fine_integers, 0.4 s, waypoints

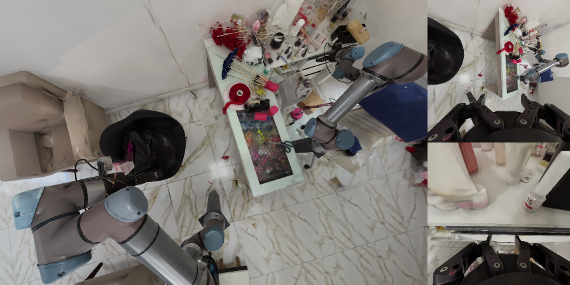R 511 -972 -61, 47 -15 -87, -31 -95 0, 60. L 439 437 534, -21 -53 -82, -31 -76 58, 88. Camera 361 221 1114, 8 -6 -99, -58 -81 0
51113,-97239,-6122,29257,-4593,7698,5989,43886,43700,53385,24879,-4865,-1500,8760

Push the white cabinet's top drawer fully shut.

51409,-97338,-6114,29252,-4606,7717,6005,43884,43700,53389,24892,-4855,-1512,8725
